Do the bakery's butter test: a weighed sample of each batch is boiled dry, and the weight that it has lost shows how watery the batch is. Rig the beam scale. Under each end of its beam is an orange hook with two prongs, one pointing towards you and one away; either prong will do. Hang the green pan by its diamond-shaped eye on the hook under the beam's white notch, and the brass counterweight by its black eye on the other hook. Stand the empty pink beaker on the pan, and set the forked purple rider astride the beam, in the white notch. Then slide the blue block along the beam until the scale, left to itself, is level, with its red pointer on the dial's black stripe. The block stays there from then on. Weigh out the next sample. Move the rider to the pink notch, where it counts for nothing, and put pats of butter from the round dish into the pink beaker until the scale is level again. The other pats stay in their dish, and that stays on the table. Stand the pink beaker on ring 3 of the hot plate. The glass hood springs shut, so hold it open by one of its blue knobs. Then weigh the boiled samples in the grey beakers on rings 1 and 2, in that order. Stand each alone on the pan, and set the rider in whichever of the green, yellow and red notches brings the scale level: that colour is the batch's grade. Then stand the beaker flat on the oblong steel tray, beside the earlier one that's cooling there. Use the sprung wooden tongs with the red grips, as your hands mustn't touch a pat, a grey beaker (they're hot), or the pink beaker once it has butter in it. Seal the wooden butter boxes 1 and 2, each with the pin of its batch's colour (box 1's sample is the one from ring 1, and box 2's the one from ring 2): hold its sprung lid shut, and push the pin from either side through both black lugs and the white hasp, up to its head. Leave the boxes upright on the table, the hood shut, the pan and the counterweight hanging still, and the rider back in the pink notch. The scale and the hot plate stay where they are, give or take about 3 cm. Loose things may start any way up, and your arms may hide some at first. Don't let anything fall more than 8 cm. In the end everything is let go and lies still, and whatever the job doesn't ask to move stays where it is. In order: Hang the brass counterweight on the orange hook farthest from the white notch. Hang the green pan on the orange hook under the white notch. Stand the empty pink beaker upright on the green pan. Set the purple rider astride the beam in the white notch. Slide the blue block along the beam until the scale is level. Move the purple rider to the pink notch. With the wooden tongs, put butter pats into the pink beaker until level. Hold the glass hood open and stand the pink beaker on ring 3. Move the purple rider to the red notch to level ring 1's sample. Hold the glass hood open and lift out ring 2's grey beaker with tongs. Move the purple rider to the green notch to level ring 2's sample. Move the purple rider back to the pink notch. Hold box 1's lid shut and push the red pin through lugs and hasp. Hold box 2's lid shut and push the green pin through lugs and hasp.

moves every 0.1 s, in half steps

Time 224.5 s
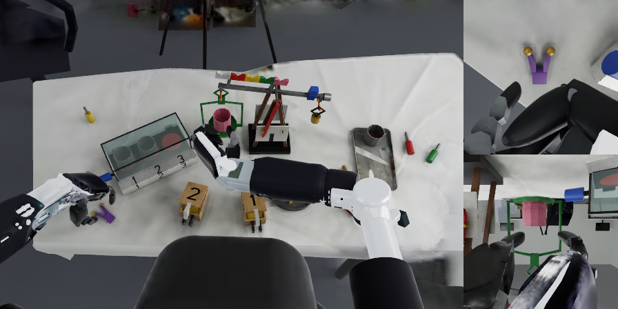C562 R486697373503534594400500503048e552660311 L422717332528594480559500581042e384649274

L502498504
L502498502
L500496502
hold
hold
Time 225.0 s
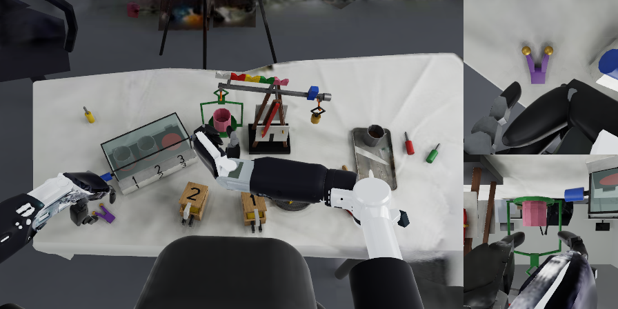C562 R486697373503534594400500503048e552660311 L422717332528594481559499581043e384649274

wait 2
L504518496
L507536492498502500500
L509540487496502500489
L509532489498502500489
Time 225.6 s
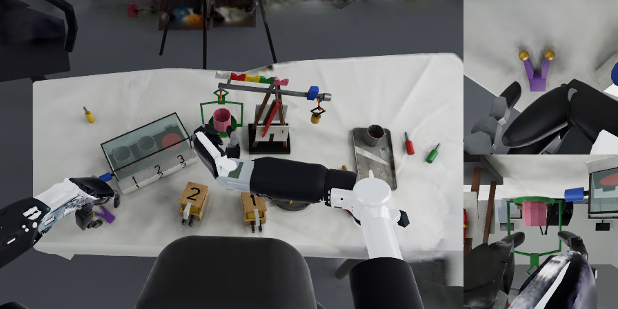C562 R486697373503534594400500503048e552660311 L424722331528594480559499580041e385651275

L506522494500500500477
L502516496500500500481
L500510498498500500479
L500508498498500500485
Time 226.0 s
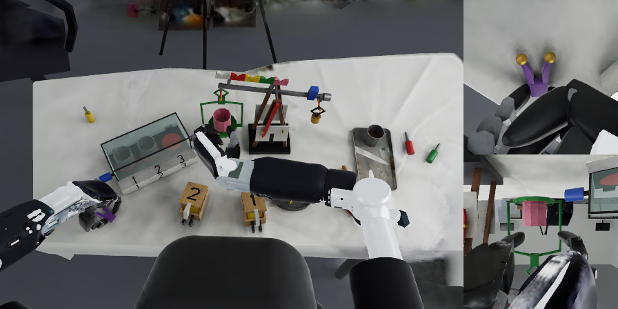C562 R486697373503534594400500503048e552660311 L424724331528594481559499580015e385652275

L498506498498500500492
L498506496498500500492
L500506496500500500492
L500506496
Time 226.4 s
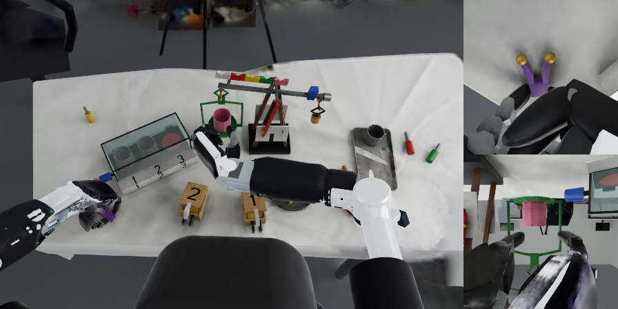C562 R486697373503534594400500503048e553660311 L424724331528594481560499580014e385652275

L498506496
L498506496
L498506496
L498506496
R510486493487498513500 L500484496
R519470487474496528500 L502462498498498498492
R535456484463494542500 L531436514507492482492
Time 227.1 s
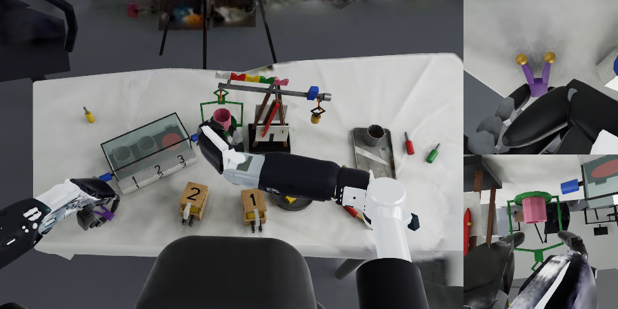C562 R488693370494547588401485501048e559658310 L426719331531593481558497582014e384650274

R543452477453490555500 L556422526514484469492
R551452483454492559500 L570416526513480459492
R551458485456496561500 L575412519513480453492
R549462487458498563500 L577410511509482449492
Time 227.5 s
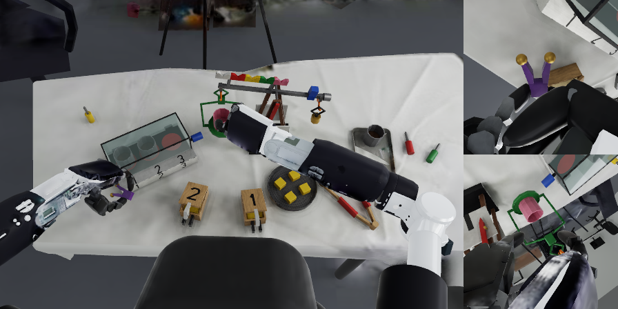C562 R496682366463564567417444507048e574659303 L441701336561579496540473587014e384648272

R549468489460498565500 L577412507503484446492
R550472491462502567500e539546453 L575412509498484442492
R548476491462504569500e529552454 L577414509494486440492
R546484493464506570496 L577416517488492441492
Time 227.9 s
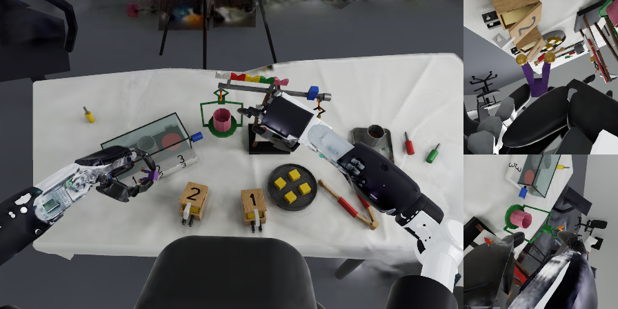C562 R505674364432553550454415527048e582667294 L457681338589546503516464592014e385651274

R548486497468510568500 L578416525486496441492
R548490499468514568500 L575418543484496443492e531568552
R546492499470518570500 L574420553482500443492e544576565
R544498501472522570500 L568428568480502445492
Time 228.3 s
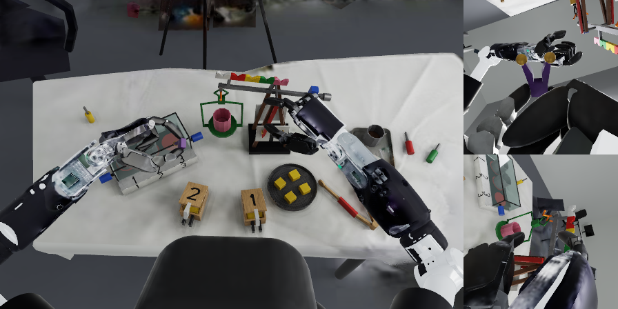C562 R515670364417523550505412548048e583678285 L472664348600506502500473596014e392663285

R542502503472522570500 L563432578481504451492
R543504507472526570494 L560438588481506457492
R543506509474530568494 L556442595481508459492
R541510509476534566500 L550448597484508465492
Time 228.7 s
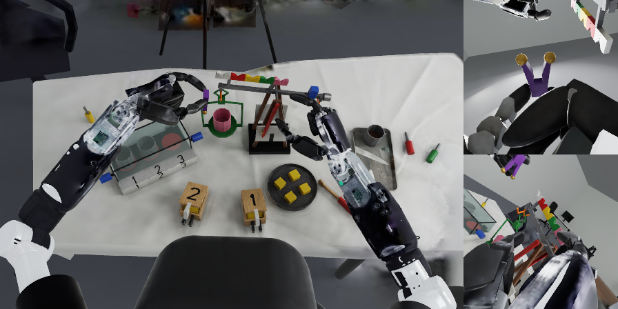C562 R523669366422495563549433556046e579688277 L482653364598478499498486599014e406669300

R541512511474536566500 L546454597486506469492
R541516515474538566500 L535464580488504477492
R541518517476540564500 L528474562491504485492
R539524522476542562500 L514486531495502492492
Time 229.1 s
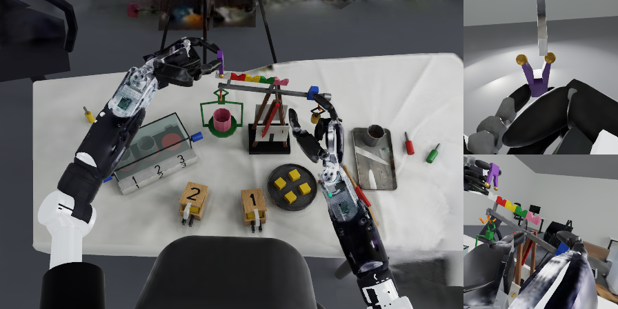C562 R533671370456476586590481541046e565700271 L489646382592462498500495600014e424666311

R542528525476544560500e399538492 L506494508
R531528522479538549500e410524500
R523526519482530539500
R511514511491516521500
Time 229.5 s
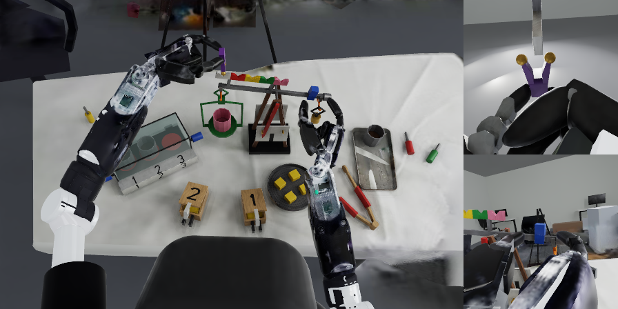C562 R540675374486479597597515517045e550705271 L490645382592461498500495600014e425665312

R498504504498504506500
hold
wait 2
L500512500502504500492
L500524502502506500492
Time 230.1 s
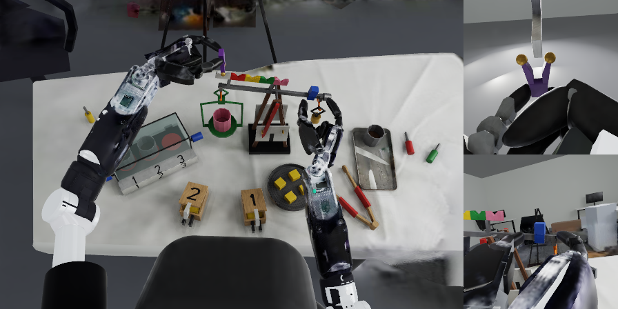C562 R540676374488479597597517516045e548705271 L489647382592461496502495600014e425666312

L502532502
L502534502
L500532500
L500530500
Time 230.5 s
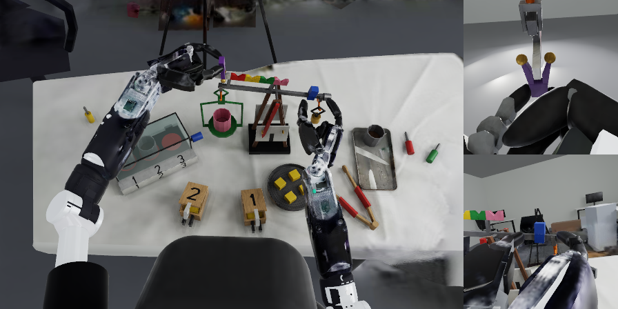C562 R540676374488479597597517516045e548705271 L489652383592460496502494600014e426667312

L502526500
L502524500
L502518498
L500514500
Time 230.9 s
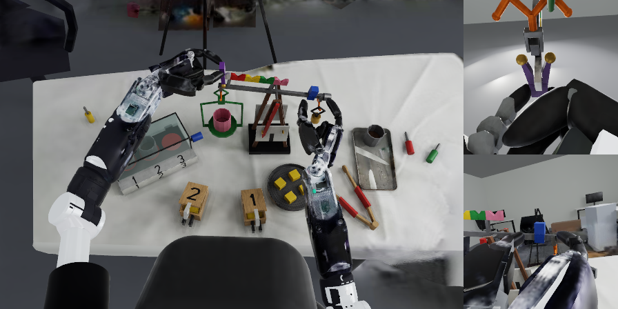C562 R540676374488479597597517516045e548705271 L489656383592460496502495600014e427669312

L500508500502502502514
L502506500502502502513
L502502500500500502507
hold
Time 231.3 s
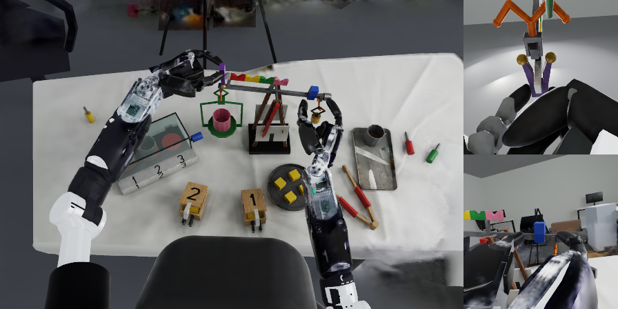C562 R540676374488479597597517516045e548705271 L489657383592461495503494600016e427669312

hold
hold
L500500500500500500526
L500500500500500500526
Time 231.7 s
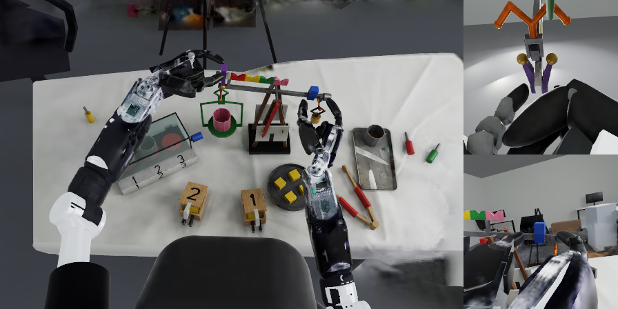C562 R540676374488479597597517516045e548705271 L490657383592461495503494600031e427669312

L500500500500500500513
hold
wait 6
R499496510 L478508501
R497494522 L456518503
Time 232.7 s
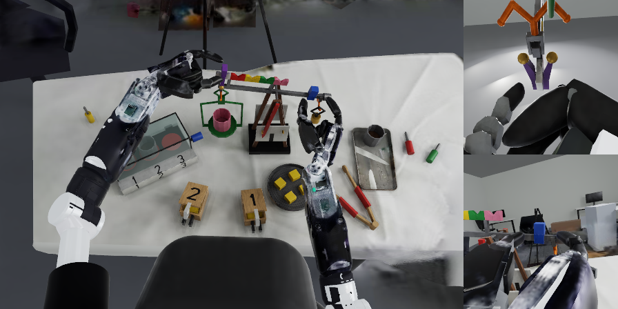C562 R540676376488479597597517516045e548704272 L487658383592461494504494600036e426669311

R496492526 L444526504
R496492526 L444524504
R495492520500498500490 L466514504
R497492516500498500490 L488506503
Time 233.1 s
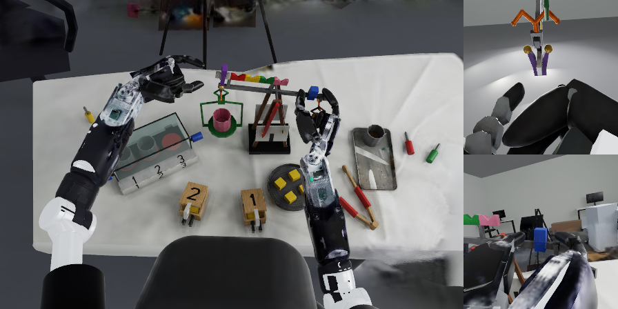C562 R539674381488479597597517516038e547702277 L479661383592462495503494600036e423670310

R501496508500500500477
R500498502500500500481
R500500500500500500495
hold
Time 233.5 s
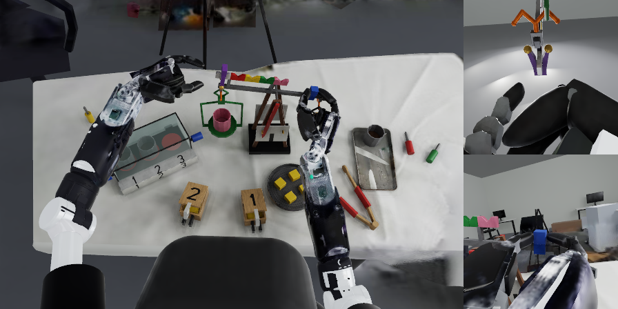C562 R539674381487479597597517516015e547702278 L479661383592462495503494600036e423670310

hold
hold
hold
R500500500500500500486
R500500500500500500486
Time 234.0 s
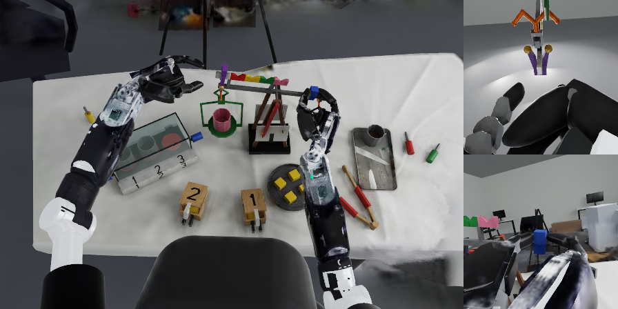C562 R539674381488479597597517516015e547702278 L479661383592461495503494600036e423670310

R500500500500500500490
R500500500500500500490
R500500500500500500490
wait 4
R494496500500500494490
R488494501499500488490
R482492501499498486490
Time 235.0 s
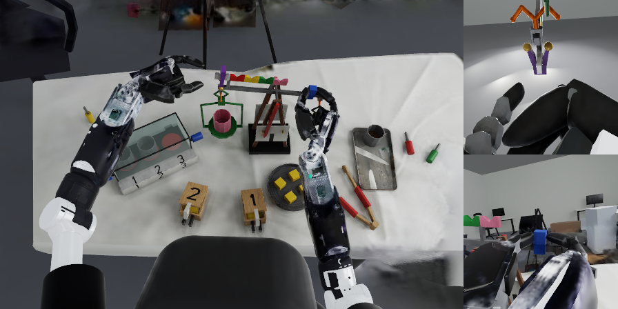C562 R537673381487480597598512516015e548702278 L479661383592461495503494600036e423670310

R482492501499498488490
R482492499499500488490
R482492499499500488490
R484492501499500488490
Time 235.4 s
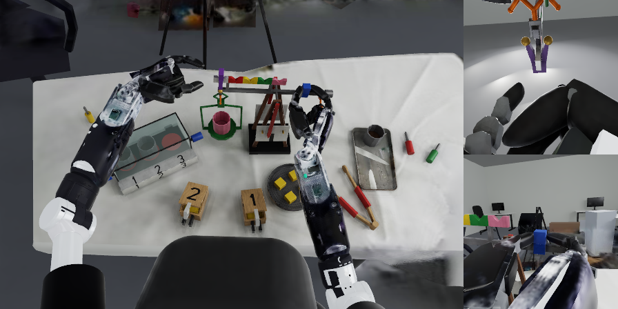C562 R534672381485482597599504516015e549701279 L479661383592461495503494600036e423670310

R484492501499500488490
R490494501500500494504e492500501
R496498500e490502499
hold
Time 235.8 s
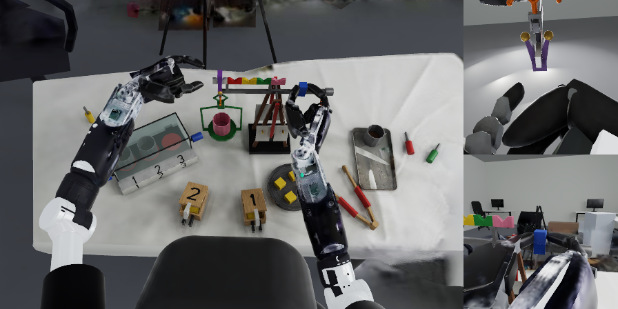C562 R533671382485483597599500516015e548701280 L479661383592461495503494600036e423670310

hold
hold
R500498498500498500517
R500498498500498500517
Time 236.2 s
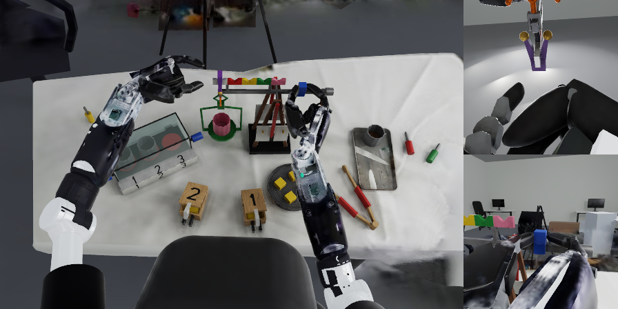C562 R532671381484482597599500516017e548701280 L479661383592461495503494600036e423670310

R502498500502500500508
R502502500
hold
hold
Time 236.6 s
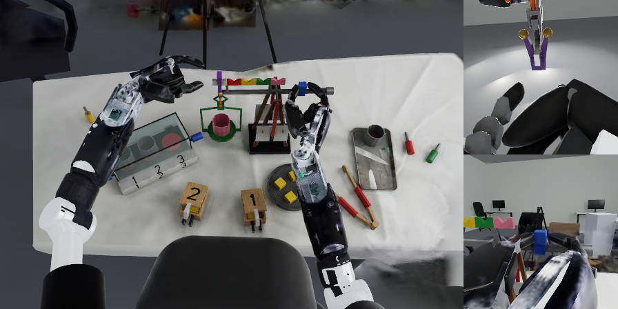C562 R532670381484482597599500517020e548701280 L479661383592461495503494600036e423670310

hold
R502502494500500500518
R503504488500500500518
R501506484500500500511
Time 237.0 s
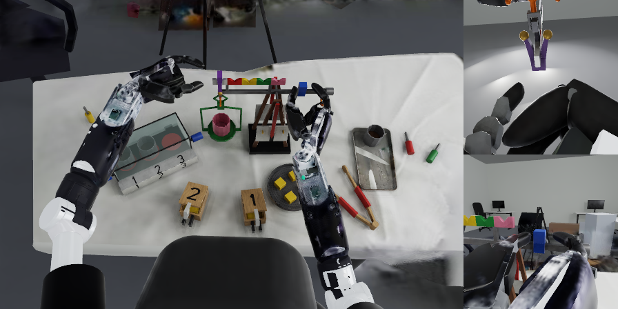C562 R533671380484482597599500516033e548701278 L479661383592461495503494600037e423670310

R501506484498500500505
R501504486
R501502488
R499504488
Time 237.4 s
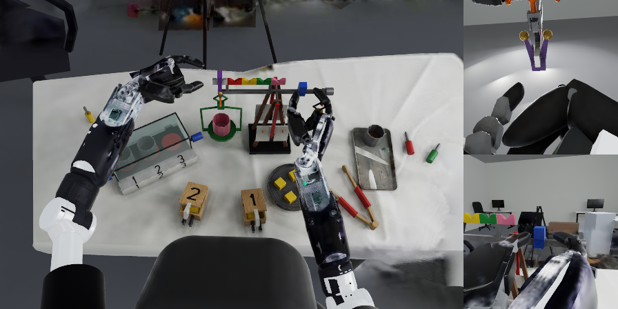C562 R533671377484482597599500516034e549703276 L479661383592461495503494600037e423670310

R499504488
R501504488
R499502492
Re490504495
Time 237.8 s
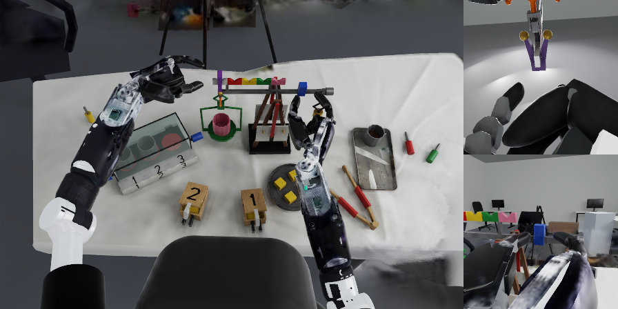C562 R534672375484482597599500516034e549703274 L479661383592461495503494600037e423670310

Re490502497
hold
hold
hold
R507506478501502490500 L502496500499498516500
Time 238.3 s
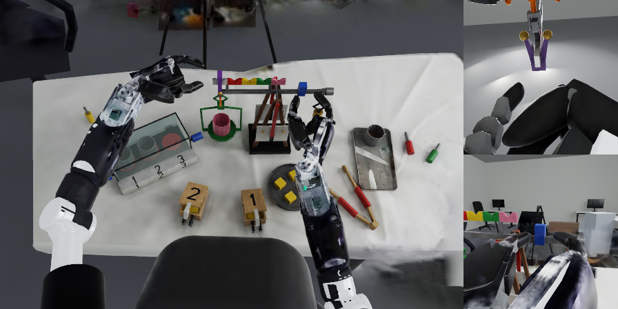C562 R534672374484482597599499516034e549704273 L479662383593463495503495600037e422669310

R513512455503504480500 L504494498498494530500
R523520454507510453500 L506484498497492548506
R530524462510514431500 L508484495496490560506
R532526466511512423505 L510478495498490564507
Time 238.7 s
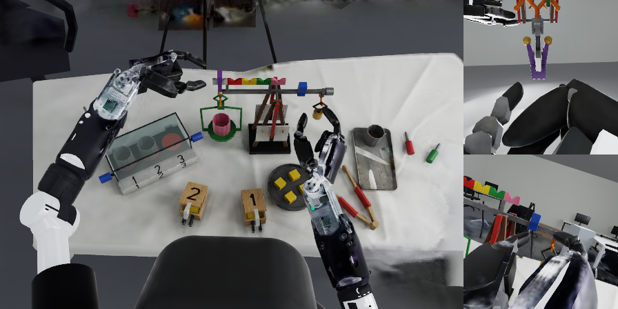C562 R538675366485482597592461507034e560704265 L480661383600499503497500600039e418661310

R532526466513510423505 L510480495496490566506
R534530466513510421509e566480464 L512478495498492564506
R532532466513508421508e558478462 L512478495498492562505
R532536466513504423513 L510480497497492550500
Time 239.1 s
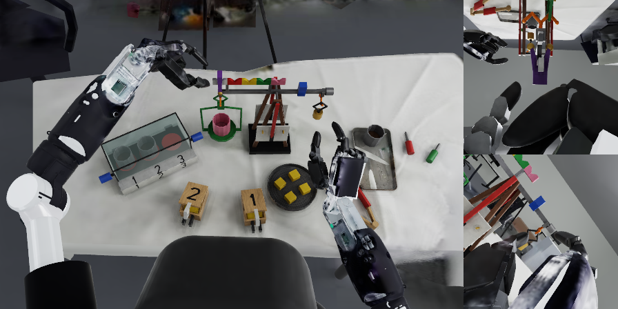C562 R544681358480481596555417495040e574699258 L482658382590544508490501600042e419648312

R534536466513504421511 L508482499501494540500
R534540468513502421514 L506490500501498522500
R534540468513498421512e546464469 L504492500e504470498
R534542466511494421515e540466469 Le500476496
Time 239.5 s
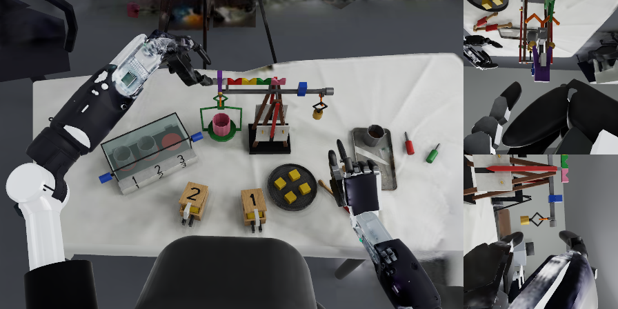C562 R550688351470485594500401484054e586691253 L484657381583555509489501599042e422641312

R536544466511494423511 L494496502
R536546468511492421512
R536548468509490421510
R536548466507486421509
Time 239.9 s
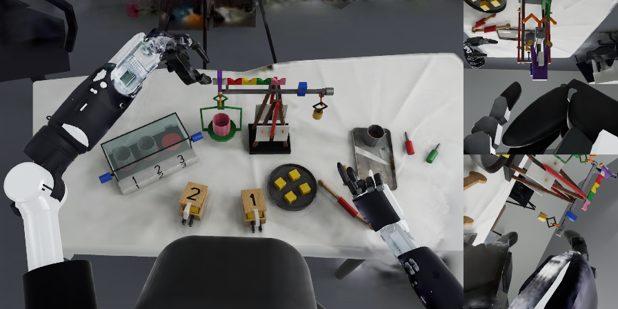C562 R557698344458498591448419474067e595680249 L483656382583555509489499599042e421640312

R536548466507482421506 Le500480496
R536550466505480422505e530446494 Le500478496
R536552468503480422500e526446498 L498496502
R536554468499478424500
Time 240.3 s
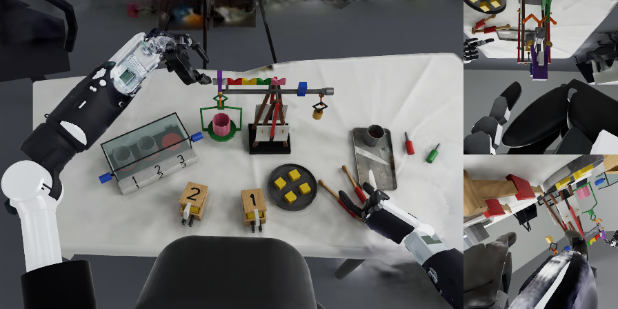C562 R564709337450523584417461461069e601669248 L483656382582556510489499599042e421638312

R536552468497476424500
R529544476496480438500
R523536481497484452500
R511516491498490476500e507474514 Le502484498
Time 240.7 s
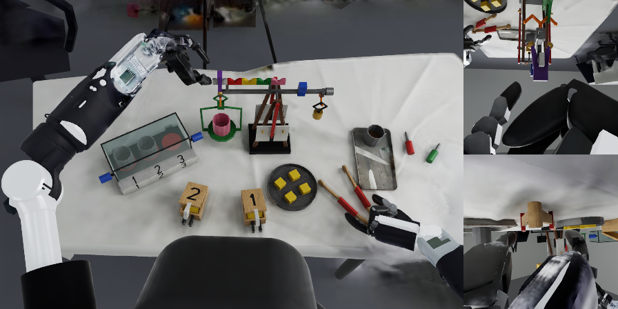C562 R569718331452544576414494449069e604662250 L483657382583555509489500599042e421637312

R504502500500498494500e505482512 Le502486498
R502496506
hold
hold
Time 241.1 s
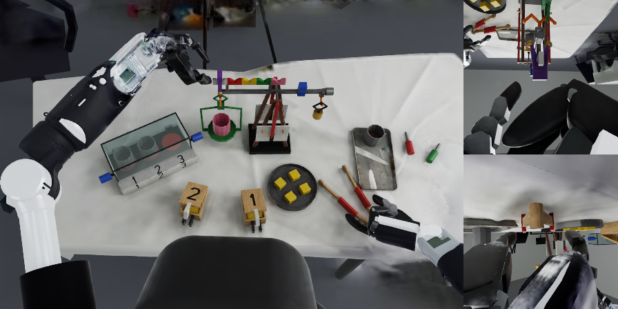C562 R569718331453545576414496449069e604660251 L483656382583556510489499599042e422636312

hold
hold
hold
hold
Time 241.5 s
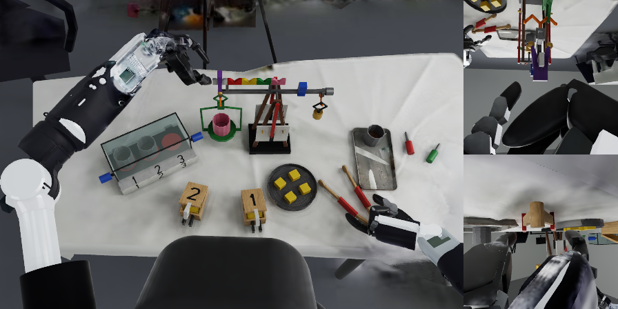C562 R569718332453545576414496449069e604660251 L483657382583556509489500599042e422636312

hold
L510512501498500498500
L520522503
L524526500498500498496
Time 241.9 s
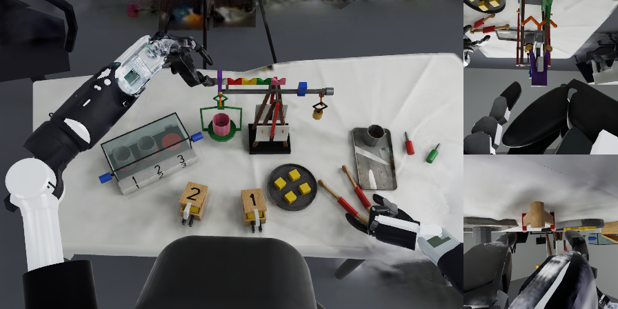C562 R569718332453545576414496449069e604660251 L485658382583555510489500599042e423637312

L524520500
L520516501498500498490
L518512499498500498491
L510508499498500500478
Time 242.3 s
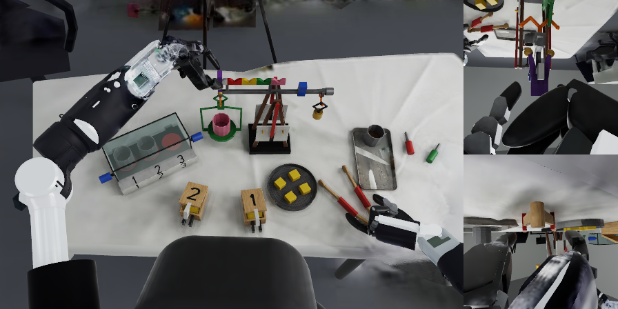C562 R569718332453545576414496449069e604660251 L489661383583554510488501599030e425638313

L506504500498500500481
L502502500500500500480
L502502498500500500488e502490498
L502502498500500500492e502490498
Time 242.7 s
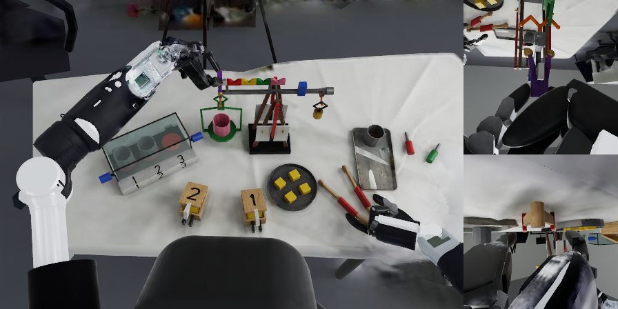C562 R569718332453545576414496449069e604660251 L489662383584554510488501599015e425638313

L502500498500502500492
L502502498500502500492
hold
hold
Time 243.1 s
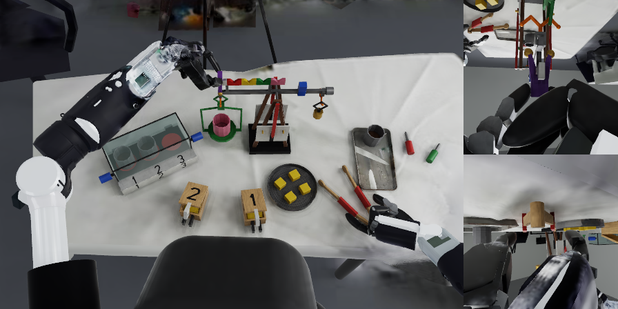C562 R569718332453545576414496449069e604660251 L489662382583554509488501599015e425638313

hold
hold
hold
hold
